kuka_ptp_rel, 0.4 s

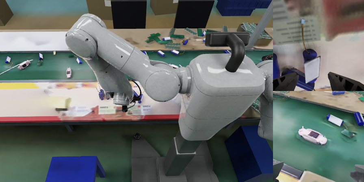R joints -110 -67 139 -113 -2 37 69, 365 -416 148, 77 28 -57, 36 -93 2, 79. L joints 114 36 -36 -140 88 27 -22, 203 328 54, 51 -8 -86, 15 99 0, 33. Camera -407 294 886, 63 -1 -78, -1 -100 0

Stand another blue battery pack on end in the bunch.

L: PTP_REL {A1 0.54, A2 -1.13, A3 -0.89, A4 0.23, A5 0.34, A6 -0.61, A7 -0.93}
L: GRIP(33.8)
